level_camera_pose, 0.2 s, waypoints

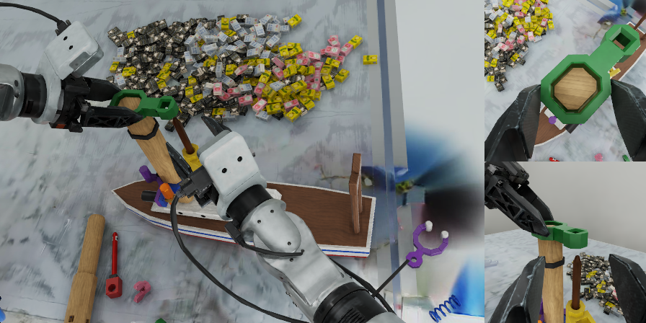R -161 445 357, -59 -18 79, 80 1 60, 47. L -246 436 413, 60 71 37, 52 1 -86, 49. Camera 717, -17 81 56, 98 21 0
R460611339441482579580501560047 L438609353560571537552501414049

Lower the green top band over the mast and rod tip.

R460611339441482579580502560048 L438608354561569538552501415007
